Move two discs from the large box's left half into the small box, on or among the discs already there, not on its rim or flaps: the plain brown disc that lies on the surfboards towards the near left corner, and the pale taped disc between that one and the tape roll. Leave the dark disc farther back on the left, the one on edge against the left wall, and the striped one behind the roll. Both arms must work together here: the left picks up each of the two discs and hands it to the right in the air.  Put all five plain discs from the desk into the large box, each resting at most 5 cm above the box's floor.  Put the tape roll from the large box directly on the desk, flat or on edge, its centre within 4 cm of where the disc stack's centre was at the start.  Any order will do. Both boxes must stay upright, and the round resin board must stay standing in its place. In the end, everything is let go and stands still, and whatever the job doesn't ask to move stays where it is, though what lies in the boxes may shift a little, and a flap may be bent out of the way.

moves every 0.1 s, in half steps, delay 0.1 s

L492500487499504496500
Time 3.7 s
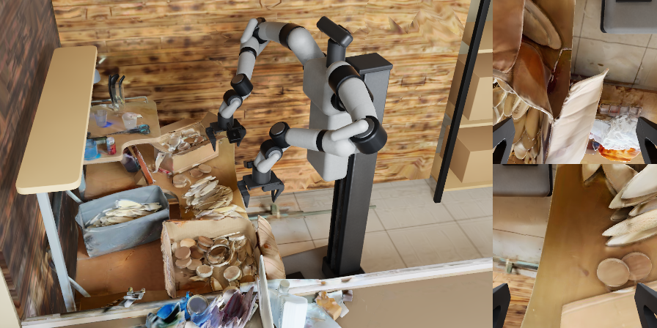C535 R480784686499600499406498465089e512698757 L509784603497600499594503534089e579698569

L484500473497510490500
L465496438493518485492
L450494425493526478492
L441492409490528475489
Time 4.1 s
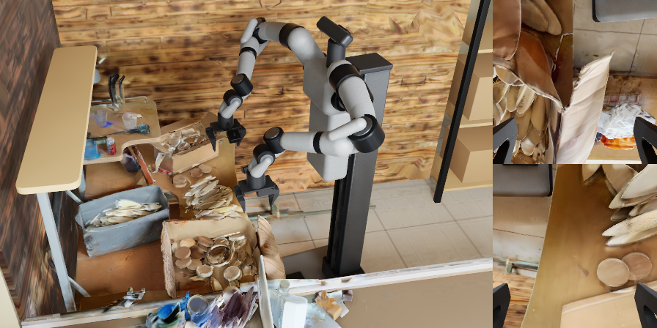C535 R480784686499600499406498465089e512698757 L505785595507600498597494525083e577698570

L439494408490532473494
L439502408493532472490
L441508409492528474494e425518520
L453538424494520481494e426526522
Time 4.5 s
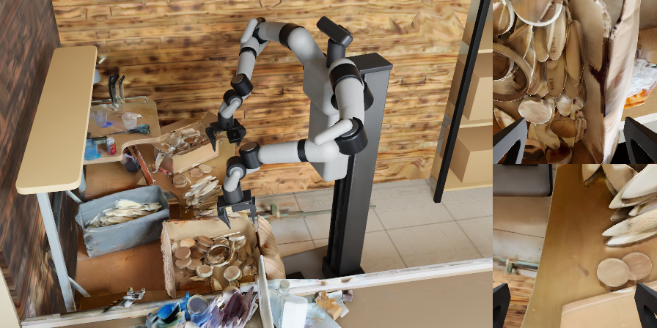C535 R480784686499600499406498465089e512698757 L493785574524596489597476505069e566701571

L461560437497516486500
L474570459499510491500
L488572474
L492554487
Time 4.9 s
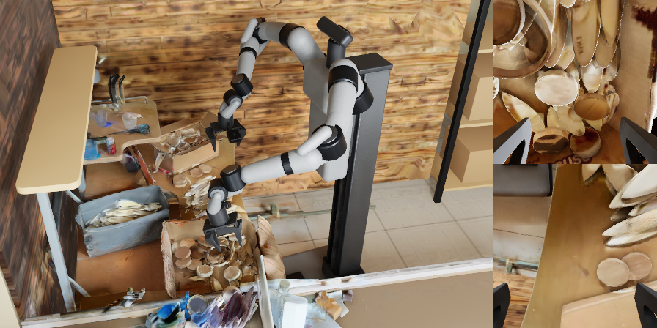C535 R480784686499600499406498465089e512698757 L487795561531594484595468498065e555707575

L491534490e476508515
L493514495e483496511
L494500500
L495496502
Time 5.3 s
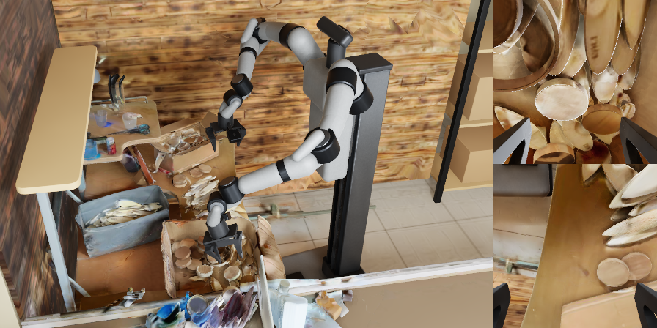C535 R480784686499600499406498465089e512698757 L486802558532593484594467498065e551711577

L497498503
hold
hold
hold
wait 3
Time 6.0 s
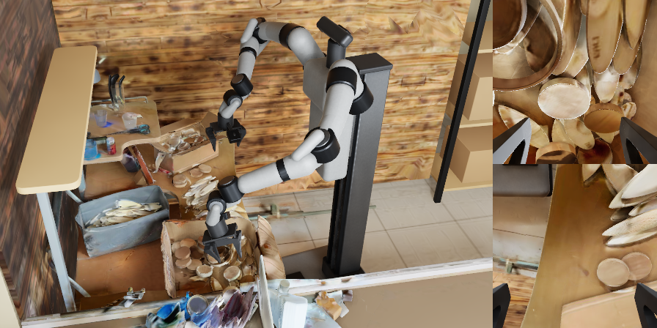C535 R480784686499600499406498465089e512698757 L486802559532593483595468498065e550712577

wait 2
L496518492499502502500
L493534483495502502500
L502550482
L513558488
Re499480491 L513542492
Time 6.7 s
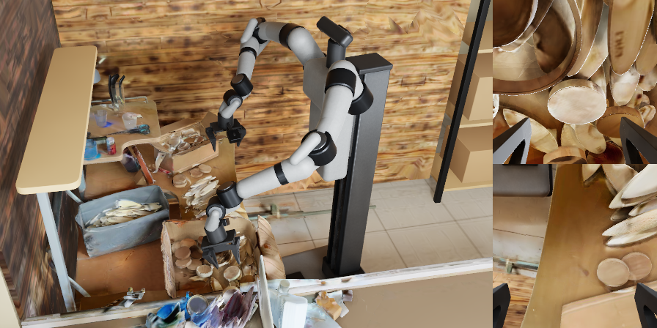C535 R480784686499600499406498465089e512697757 L485809556530594481595469497065e549714578

Re500478489 L510524495
R494496498 L506514496
R494496494 L504512495
R498498495 L503508497499500502460
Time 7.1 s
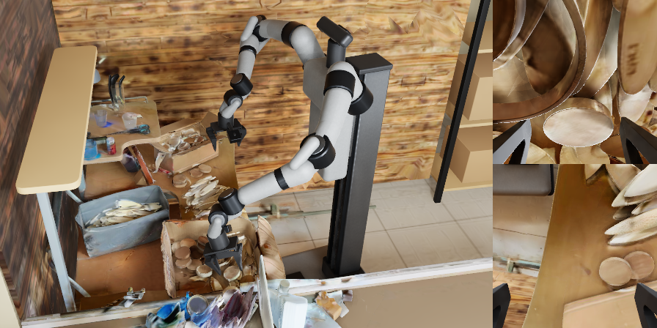C535 R481784687499600500406499465089e512695756 L486813555530594481595469497065e548717579

R497500497 L505506498500500500460e497494503
L506504496498500499460e494494504
L506504496499498497460
L503502497501498498460
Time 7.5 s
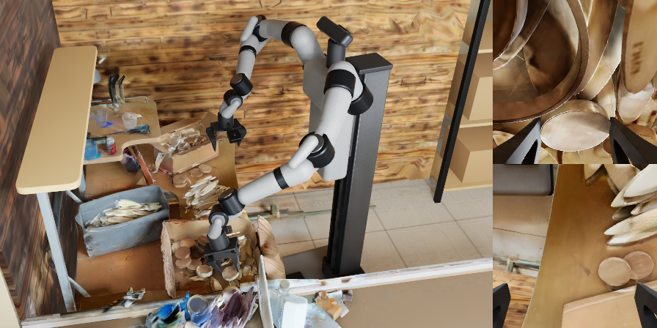C535 R481785687499600500406499465089e512695756 L486813555529594480595470496049e548716579

L505502498501498498460
L507502498
L505502498
L505482498
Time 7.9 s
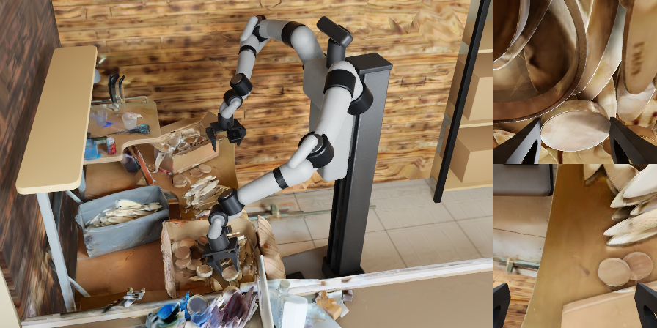C535 R480785687499600499406499465089e512695756 L486813555529594480595470496049e548715579

L506462496
R499494491491504495500e501486496 L501420496
R495490483483508488500e504484499 L501388485
R485482476476512485500 L495372496502500505490
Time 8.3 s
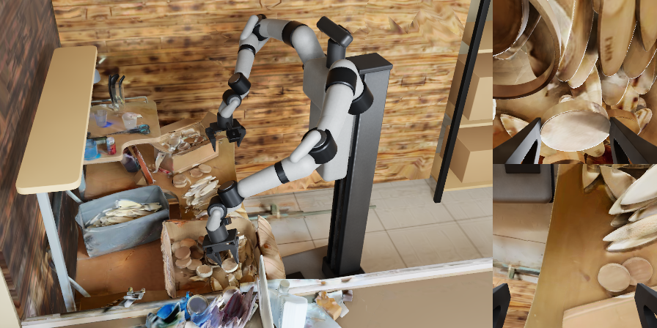C535 R481783684504600493406501467089e512694756 L485800557529594482595469495049e551709577

R483480471469516480500 L493374514511502510490
R485484471463522472500 L494402547526506518490
R487486470460524469500 L490426571537508526490
R486484467460522469495 L485456584542510532490e545468488
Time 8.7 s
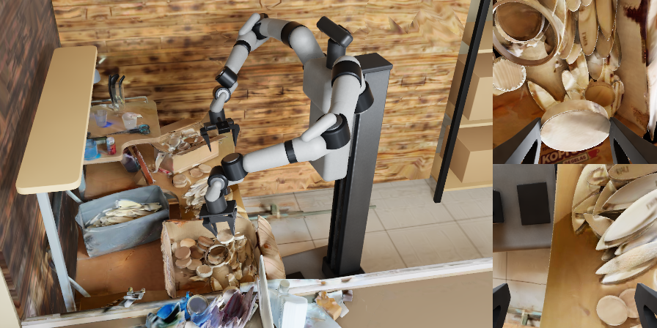C535 R477778675518592465403510478089e513694758 L481779568515599498598484486049e559697574

R486482467460522469495 L487472584544510533490e538482490
R486482467460522469495 L488480587544510533490
R487482466460520469500 L487484589544510531490
R487482466458520468500 L487486589544510531490
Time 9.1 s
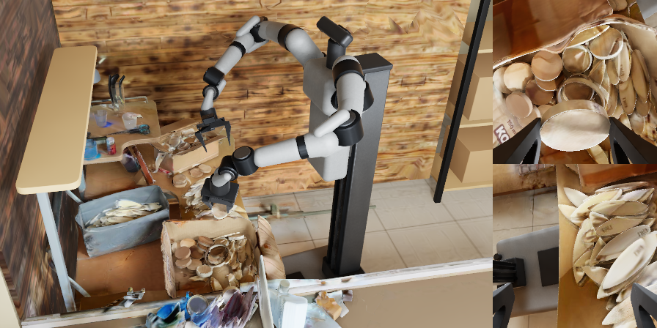C535 R473773668527575439404524487083e513698759 L478773586495596526597512477049e565695572

R489482464459520466500 L485486590544510531490
R491482461459518466500 L485484590544510531490
R490480458458518468500 L485486590544510531490
R490478458458518468494 L486486593546512531490
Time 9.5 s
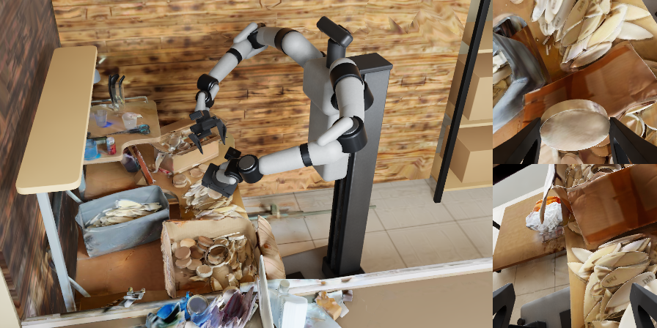C535 R469768660529546416409542492082e511704759 L473769605477580556588542478049e567700571

R493480461458518468494 L483486594547512530490
R493484468465516475500 L484486598547512530490
R495488473471512479500 L485486596544512531490
R495488479476508483500 L487492578535510525490
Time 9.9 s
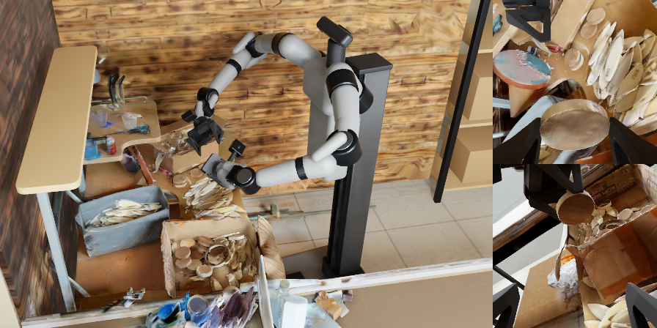C535 R466763652523516404418556490076e510712758 L470763625467549581573567489049e564710571

R497490484481506487500 L487494566531508520490
R501496492490502492500 L489494549524506515490e483560513
R503500497 L493498538519504513490e487552512
L500504519509502505490
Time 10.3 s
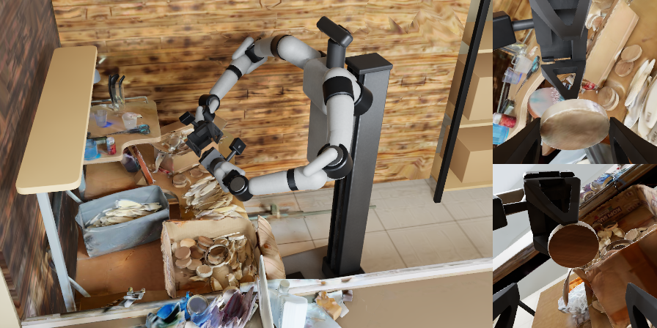C535 R465762649519505402421561488076e509716757 L467761638466527590562578500049e560722573

R504500501 L502506507
R504500501 L499504496
L499504496
L499506496
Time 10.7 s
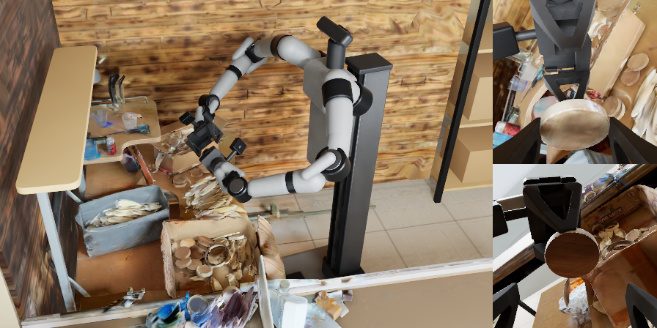C535 R466761649520504402422561487076e509717757 L468761640467523591561579502049e559725574

L499506496
L500506494
L500506494
L499504496
L499504496
L499506496
L499506496
L499506496
L500506494
L500506494
L501504496
hold
R502500482498498499500
R504498465496496501500
R509498446496494501500
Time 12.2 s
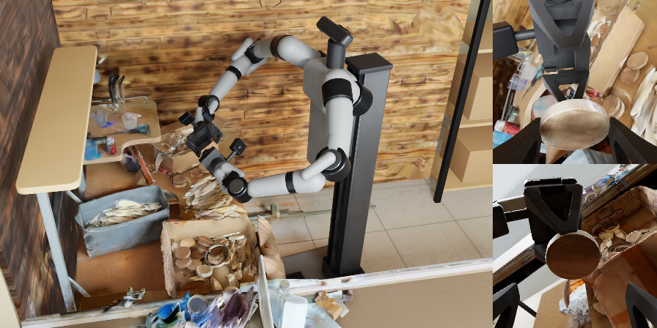C535 R466761648520502402422561485076e509718756 L467761640467524591561579502049e559725574

R509502439496492501500
R507504451
R508500467
R504504484504500501460
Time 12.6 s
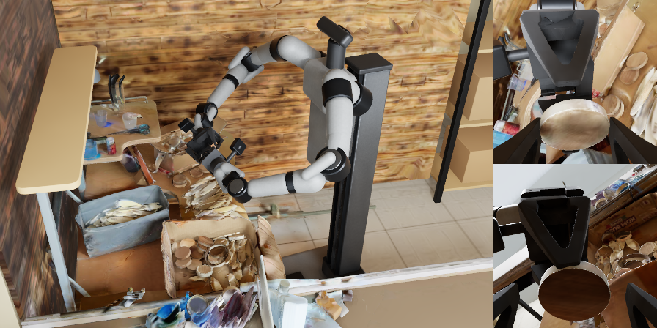C535 R467760637524498403423560480076e505724751 L468761640467524591561579501049e559725574

R505504493504500501460
R504504495502500501460
R503504497502500501460
R503504497504500501460
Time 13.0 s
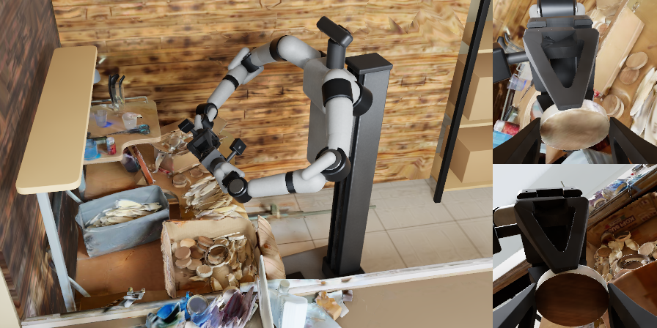C535 R467761637524498403423561480049e505724750 L468761640467524591561579501049e559725574

R503502497504500501460
R501504498
R501504498
R503506497 L498500499500500500522
R503506497 L500500500502500501522
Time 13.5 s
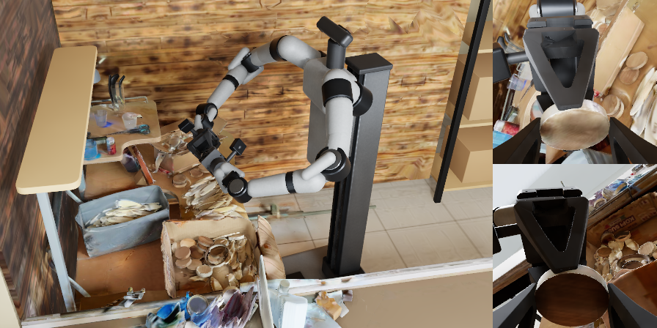C535 R467761637523499403423561481049e505724750 L468761640467524591561579501049e559725574

R501504498 L498500499500500500520
R503502499
R503504497
R503504497
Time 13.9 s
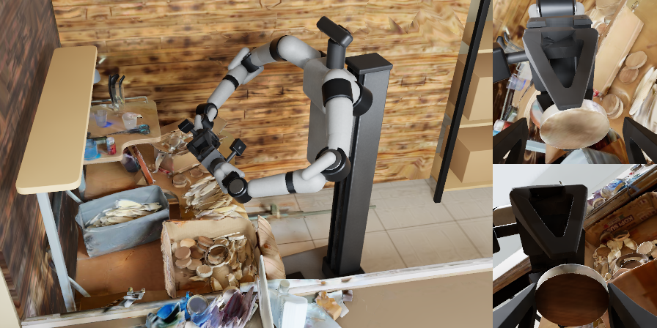C535 R467761637523499403423561481049e505724751 L468761640467524591561579501070e560724574

R503502497
R500502517 L507496479
R496502535 L514490460
R481506572514498507490 L524492421487502495500
R468508595527496514490 L532496393473504492500
R461510597542496519490 L532504382458506487500
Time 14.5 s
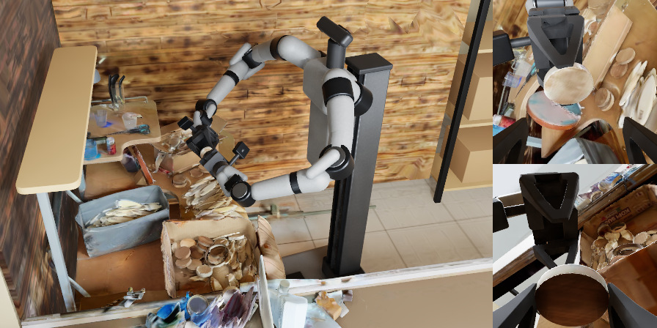C535 R465762646524505403422561483049e507719754 L471761630470530590563578495070e562720572

R459512585551496523490 L532514388448508484500
R462510576554494526490 L531516394445510482500
R460510577554494526490 L533516397447510481500
R459512579555496524490 L533516395447508481495
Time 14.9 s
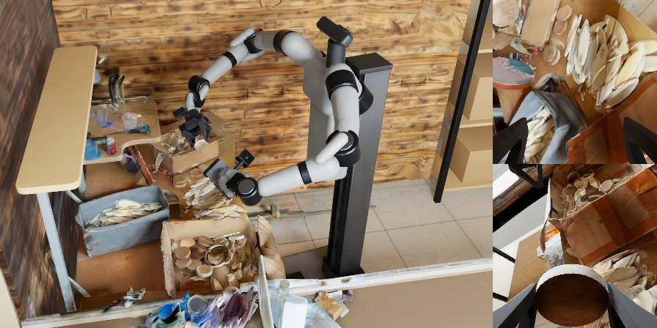C535 R458766663526541413414551499049e509706757 L478764607481564574570562465070e565708570

R459512579555496524490 L533518395447510483495
R460510577553494525490 L533520395445510482500
R461514579553494523490 L531518394445510480500
R466514577554494521490 L529514396445510480500
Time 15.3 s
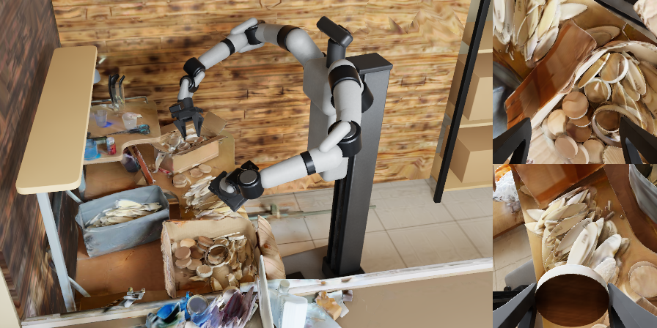C535 R449768680518575436406533512049e509698756 L485769584495589544574533441064e565701571

R465510574553494523490 L531516394445510480500
R464508570551492523490 L529526402447512481500
R464510572551492523490 L528534398447512481500
R462522569551494523490 L522562410459510485495
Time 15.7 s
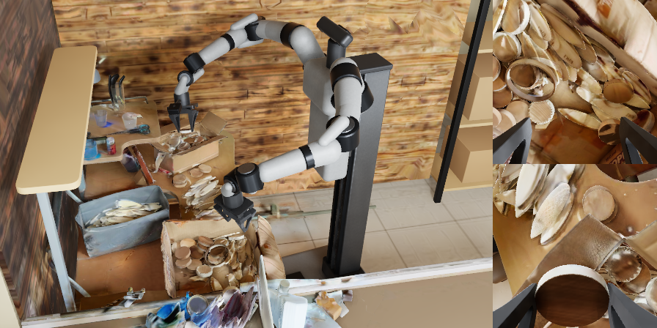C535 R442772696506595470402512517049e509694754 L492774561511599505572495430064e563699571

R462534571553494523490 L517590428470508489495
R469568544537496515490 L514608462487504493500
R474594518520496509490 L507606487
R487594506509498505490 L501574498
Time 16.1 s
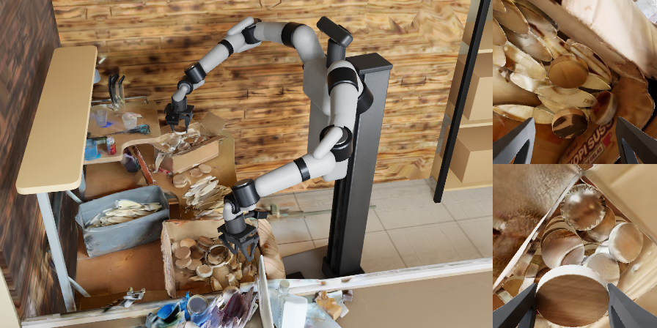C535 R435782708494600499401494515049e506697750 L496791546518597485568476431059e559707572

R498580499 L501550504
R496550494 L497522503
R493532495 L496508505
R491512497 L496502505
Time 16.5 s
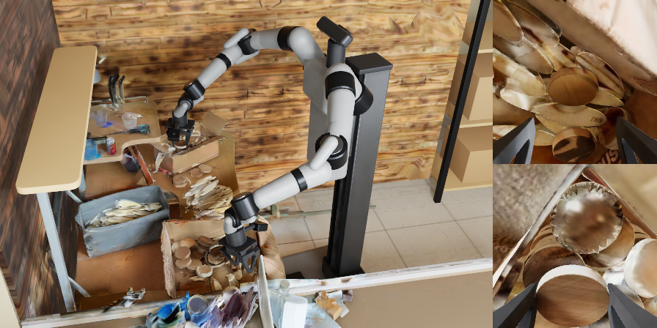C535 R435796709495600502401495516049e502705748 L496799545518597485568477430059e557713572

R492502497 L497500503
R492498497 L497500503
R492498497 L497500503
R492498497 L497500503
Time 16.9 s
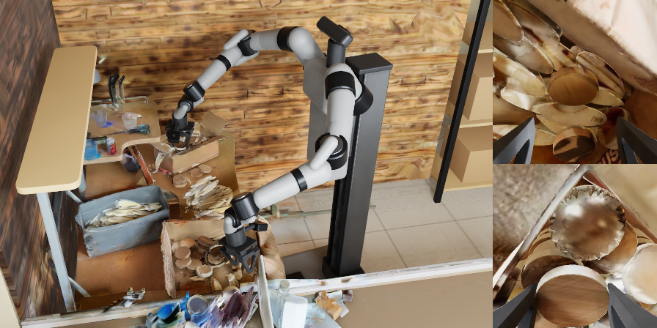C535 R435797709495600502401495516049e502706747 L496799546518597485568477430059e557713572

R492498497 L497500503
R492498499
R496498499
hold
hold
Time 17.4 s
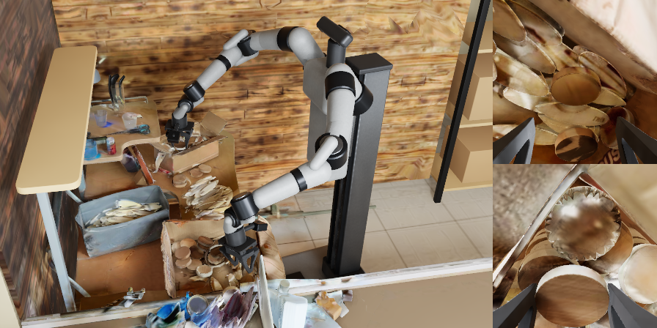C535 R434797709494600502401494515049e502706747 L496799546518597486568477430059e556714573

R498498499502498501514 L503520497504498499500
R498498499502498501511 L507540492509496499500
R501500498500500500510 L517560495507496498500
L516568502505498498500
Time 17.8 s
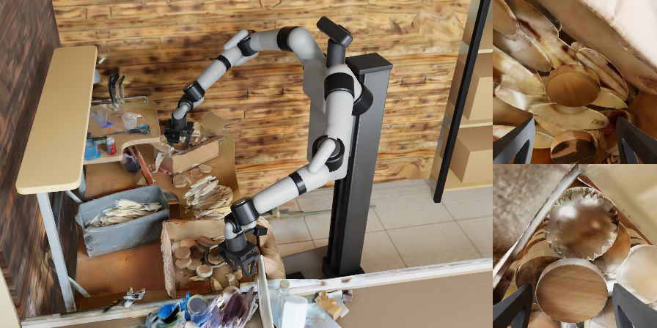C535 R434797709493600502401493514058e502706747 L497805543518598489570480431059e554717574

R502490501 L509550503
R502480501 L505528504
R506456502 L503516503
R509434503 L501514503
